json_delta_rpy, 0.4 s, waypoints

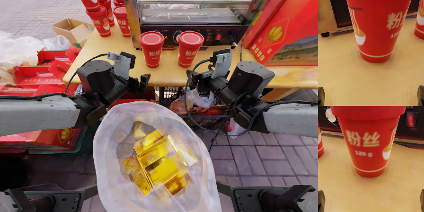R 439 -172 49, 93 31 -21, 32 -95 -1, 98. L 442 80 35, 87 -43 -26, -44 -90 1, 98. Camera 109 -1 344, 49 -1 -87, -2 -100 1

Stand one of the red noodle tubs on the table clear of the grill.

{"right": {"position": {"x": 6.9, "y": 2.1, "z": 17.5}, "rotation": {"roll": 0.7, "pitch": -3.3, "yaw": -0.7}}, "left": {"position": {"x": 8.1, "y": -4.0, "z": 24.0}, "rotation": {"roll": -2.1, "pitch": -4.8, "yaw": 0.6}}}
